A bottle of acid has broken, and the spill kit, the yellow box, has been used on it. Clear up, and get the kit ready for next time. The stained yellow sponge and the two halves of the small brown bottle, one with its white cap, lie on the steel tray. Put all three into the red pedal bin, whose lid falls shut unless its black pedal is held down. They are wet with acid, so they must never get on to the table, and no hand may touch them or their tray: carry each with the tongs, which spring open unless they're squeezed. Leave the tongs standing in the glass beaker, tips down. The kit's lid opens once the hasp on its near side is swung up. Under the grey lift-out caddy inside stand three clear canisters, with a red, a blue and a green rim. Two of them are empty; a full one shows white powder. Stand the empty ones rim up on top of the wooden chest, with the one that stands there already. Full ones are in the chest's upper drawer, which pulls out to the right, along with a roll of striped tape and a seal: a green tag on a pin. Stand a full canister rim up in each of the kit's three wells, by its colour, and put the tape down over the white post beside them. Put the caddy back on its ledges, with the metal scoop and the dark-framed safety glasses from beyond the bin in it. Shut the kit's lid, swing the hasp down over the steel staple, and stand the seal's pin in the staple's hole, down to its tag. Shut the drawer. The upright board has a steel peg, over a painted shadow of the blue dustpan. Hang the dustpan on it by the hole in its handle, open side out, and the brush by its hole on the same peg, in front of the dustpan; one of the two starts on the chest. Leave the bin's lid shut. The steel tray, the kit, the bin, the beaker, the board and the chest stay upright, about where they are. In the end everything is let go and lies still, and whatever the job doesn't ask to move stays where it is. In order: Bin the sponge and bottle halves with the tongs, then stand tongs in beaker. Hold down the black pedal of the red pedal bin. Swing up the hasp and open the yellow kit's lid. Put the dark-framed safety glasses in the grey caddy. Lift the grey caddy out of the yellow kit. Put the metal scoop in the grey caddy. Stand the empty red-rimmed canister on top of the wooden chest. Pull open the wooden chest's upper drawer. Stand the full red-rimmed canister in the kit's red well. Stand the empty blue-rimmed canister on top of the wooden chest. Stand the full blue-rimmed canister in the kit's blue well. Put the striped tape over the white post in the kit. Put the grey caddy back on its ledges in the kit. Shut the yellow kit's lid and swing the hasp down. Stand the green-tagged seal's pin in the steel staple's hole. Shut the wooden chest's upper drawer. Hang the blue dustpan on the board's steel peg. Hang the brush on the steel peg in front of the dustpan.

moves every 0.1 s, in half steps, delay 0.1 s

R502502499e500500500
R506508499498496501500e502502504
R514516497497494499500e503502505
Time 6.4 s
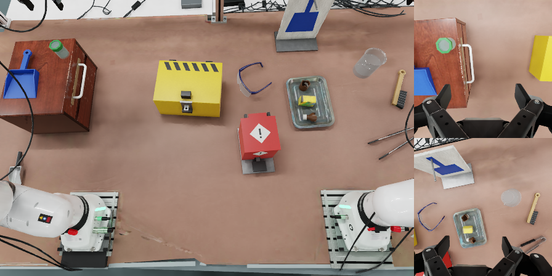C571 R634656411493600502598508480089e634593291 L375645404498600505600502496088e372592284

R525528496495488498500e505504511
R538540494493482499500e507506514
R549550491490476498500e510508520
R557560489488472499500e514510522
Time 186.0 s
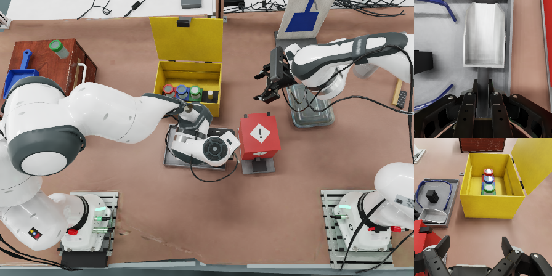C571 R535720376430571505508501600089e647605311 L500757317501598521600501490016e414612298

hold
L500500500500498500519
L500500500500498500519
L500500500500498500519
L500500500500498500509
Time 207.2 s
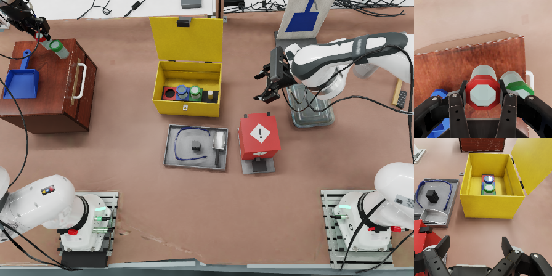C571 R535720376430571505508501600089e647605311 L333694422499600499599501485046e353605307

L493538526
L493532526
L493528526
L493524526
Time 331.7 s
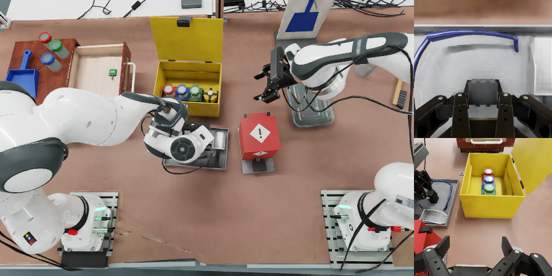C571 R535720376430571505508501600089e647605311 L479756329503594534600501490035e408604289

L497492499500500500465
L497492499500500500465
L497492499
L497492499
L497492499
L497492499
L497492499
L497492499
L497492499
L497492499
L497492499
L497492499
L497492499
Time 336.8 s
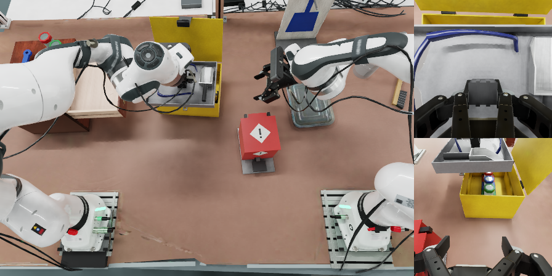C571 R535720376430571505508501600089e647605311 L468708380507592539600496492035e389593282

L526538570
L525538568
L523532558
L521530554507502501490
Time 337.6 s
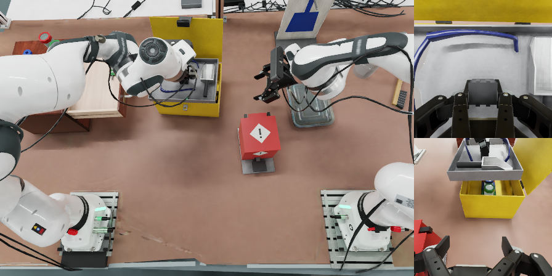C571 R535720376430571505508501600089e647605311 L469713386508592539599496491035e392596288

L519530542
L519530542
L519530542
L518526540
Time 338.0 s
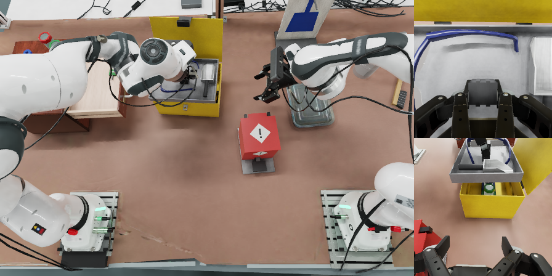C571 R535720376430571505508501600089e647605311 L469715387508592539599496490035e392597289

L518524540
L517520538
L518518536
L518518536
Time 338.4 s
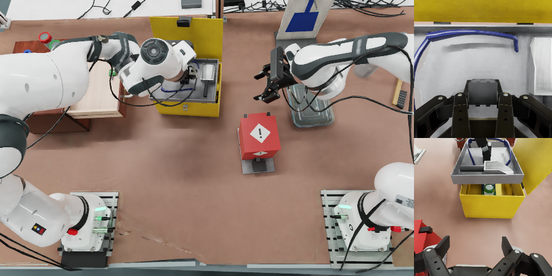C571 R535720376430571505508501600089e647605311 L469716387508592539599496490035e393597290

L518518536
L517520529
L513518521
L510514511
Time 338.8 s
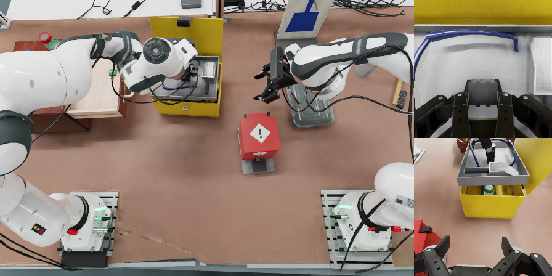C571 R535720376430571505508501600089e647605311 L470717391508591541599496491035e394599293

L505506502
L501498497
L497492495
L496492496
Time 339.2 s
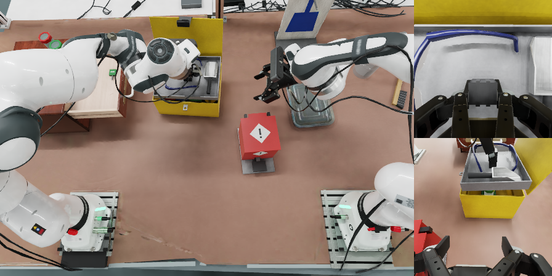C571 R535720376430571505508501600089e647605311 L472719392508591541599496491035e395600295

L493492495
L493494495
L493494495
L495494494
L495494494
L495496494
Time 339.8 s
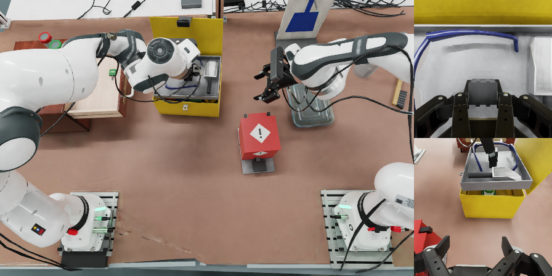C571 R535720376430571505508501600089e647605311 L472718393508591541599495491035e395600295

L494498492
L494500492
L494502492
L495502494
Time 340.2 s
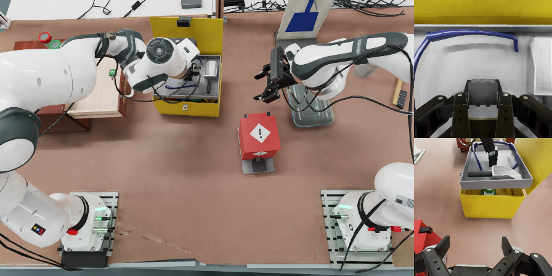C571 R535720376430571505508501600089e647605311 L472718392508591541599496491035e395600294

L496502497
hold
hold
hold
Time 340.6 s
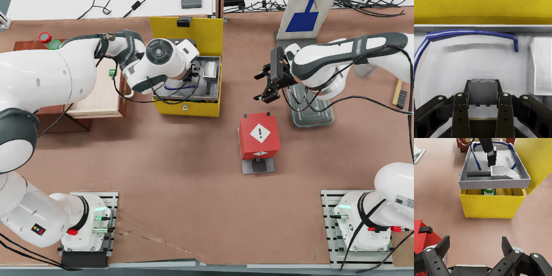C571 R535720376430571505508501600089e647605311 L471718392508591541599496491035e395600294

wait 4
L500504500
L498510501
L498514501
L498518501
L501522502
L503524501
L506520504
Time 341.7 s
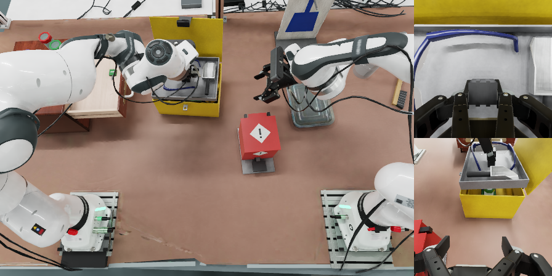C571 R535720376430571505508501600089e647605311 L470719391506591541600497491035e395600294

L509518504
L512514505
L512514505
L512514505
L512514505
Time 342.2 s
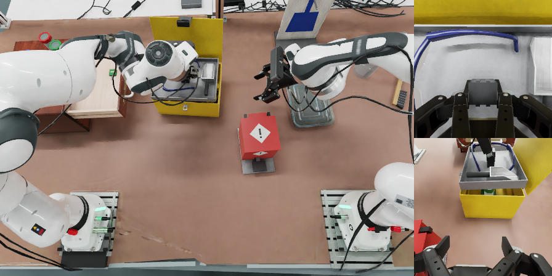C571 R535720376430571505508501600089e647605311 L469720391506591541600497491035e395600294

L512514505
L509512504
L509508504
L506504504
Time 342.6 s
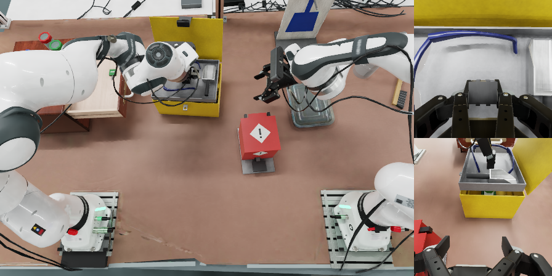C571 R535720376430571505508501600089e647605311 L470721391508591541599496491035e395600295

L505500502
L502498504
L502496504
L501496502
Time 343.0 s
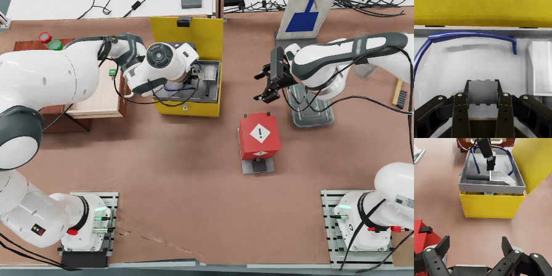C571 R535720376430571505508501600089e647605311 L471722392508591541599495491035e396601295

L501494502
L498494501
L498496501
L496498500
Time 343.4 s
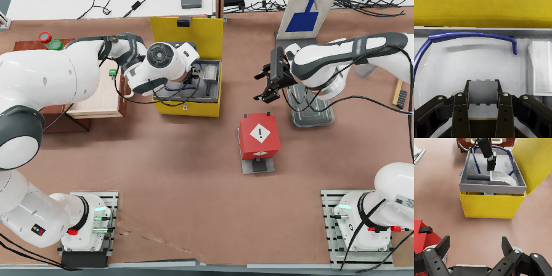C571 R535720376430571505508501600089e647605311 L471722392508591541599495491035e396601295

L496498500
L495498498
L495498498
L497498499
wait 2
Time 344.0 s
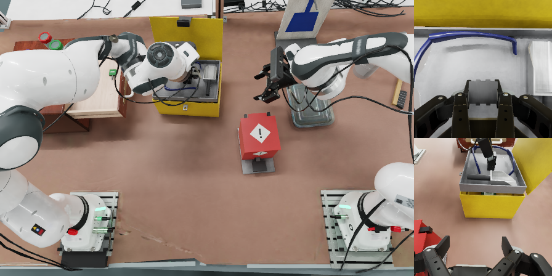C571 R535720376430571505508501600089e647605311 L471722392507591541600496491035e396601295

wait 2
L499504498498500501490
L499510498
L501514497
L502518499496500502490
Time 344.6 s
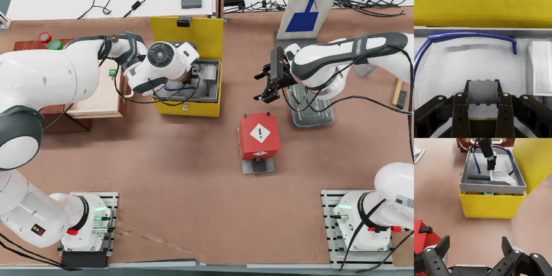C571 R535720376430571505508501600089e647605311 L470722392507591541600496492035e396601296

L504524498
L504524500
L505526502
L504530500
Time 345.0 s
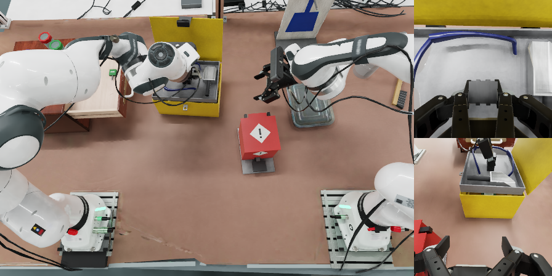C571 R535720376430571505508501600089e647605311 L470723392506591540600497492035e396601296

L504526500
L504522500
L504518500
L504514500
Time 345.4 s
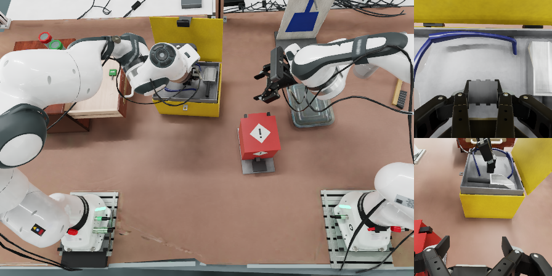C571 R535720376430571505508501600089e647605311 L470725392506592539600497492035e397602297

L504512500
L504508500
L504504500
hold
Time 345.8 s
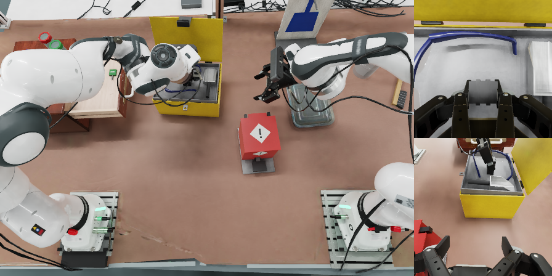C571 R535720376430571505508501600089e647605311 L471726392506592539600497492035e398603298

hold
hold
hold
hold
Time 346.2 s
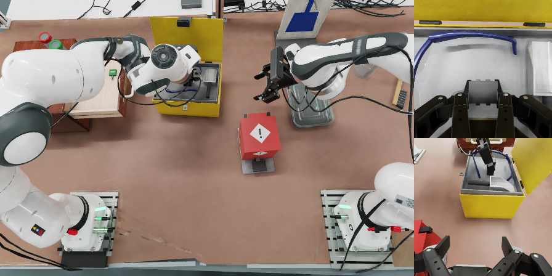C571 R535720376430571505508501600089e647605311 L471727392506592539600497492035e398603298

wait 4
L499504503
L497510504504500500490
L498512505506500499490
L500518504508498498490
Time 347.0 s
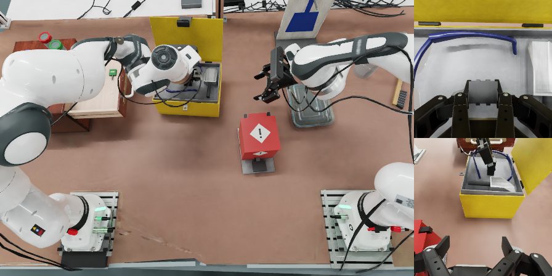C571 R535720376430571505508501600089e647605311 L471727393506591541600497491035e398603298

L499522503508500498490
L499516503506500499490
L499518503
L500518504
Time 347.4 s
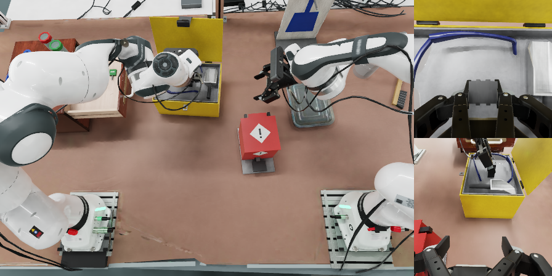C571 R535720376430571505508501600089e647605311 L471729393506590544600497492035e400604298

L500516504
L500518504
L500518504
L500516504
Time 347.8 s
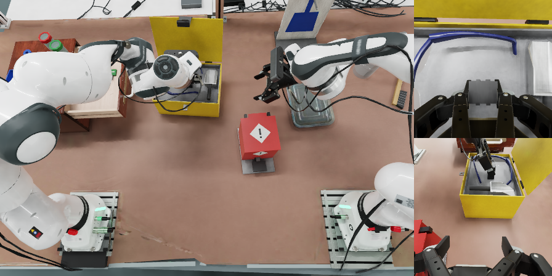C571 R535720376430571505508501600089e647605311 L471731393506589544600497492035e401605299

L500516504499500503490
L500516504
L500514504
L499514507
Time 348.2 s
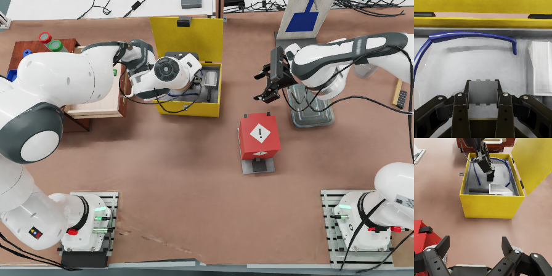C571 R535720376430571505508501600089e647605311 L471734392506590544600498491035e402606300

L499516507499498503490
L497516508
L497516508
L496516506499500503490
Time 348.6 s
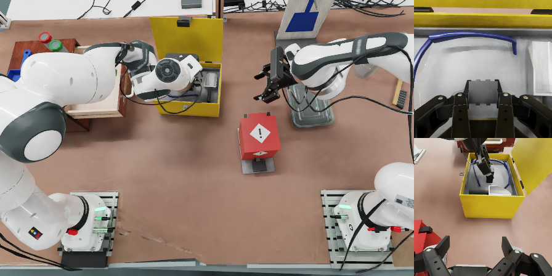C571 R535720376430571505508501600089e647605311 L471736392505590543600498492035e402606300

L499512507
L499508507
L499506507
L499504507
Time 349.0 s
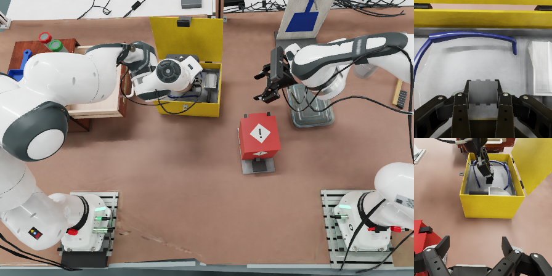C571 R535720376430571505508501600089e647605311 L471737392505590543600499492035e403607301

L501502506
L501502506
L499502507
L498502505
L497502504
hold
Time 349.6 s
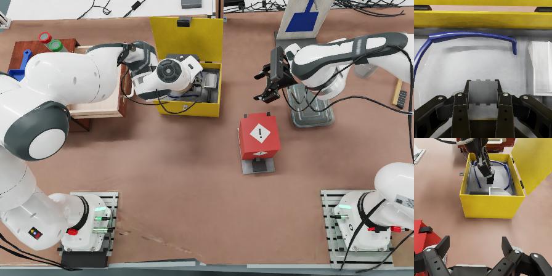C571 R535720376430571505508501600089e647605311 L471737392505590543600499492035e403607301

hold
hold
L500500500498500501525
L500500500498500501525
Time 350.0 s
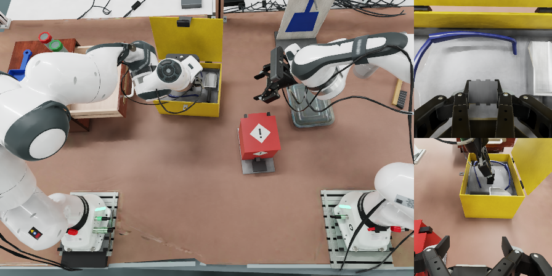C571 R535720376430571505508501600089e647605311 L471737393505590543600499492035e403607301

L499500498498500501525
L497502499498500501516
L495506494
L495508494
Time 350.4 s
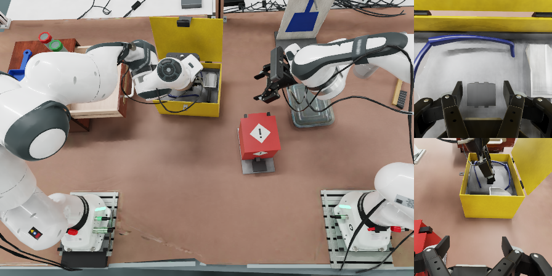C571 R535720376430571505508501600089e647605311 L471736393505590544600499491060e403607301

L495508494
L496506493
L499504494
L499502494
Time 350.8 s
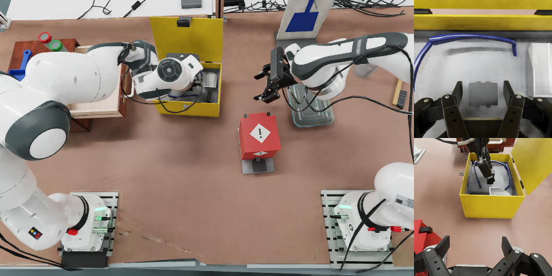C571 R535720376430571505508501600089e647605311 L471737393504590543600500491060e403607302

L500502496
L498500496
hold
hold
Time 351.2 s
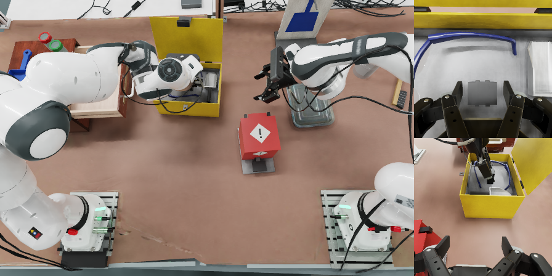C571 R535720376430571505508501600089e647605311 L471737393504590543600499492060e403607302

L496474497
L496448497
L497404495498500501500
L496362493498500501500
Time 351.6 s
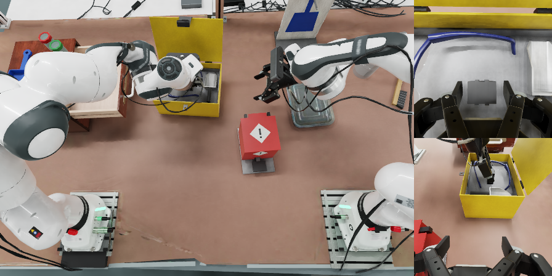C571 R535720376430571505508501600089e647605311 L471735392505591541600499492060e401606300

L494334483492500502512
L489322474488500504512
L487322466484502504511
L488328463482502505500
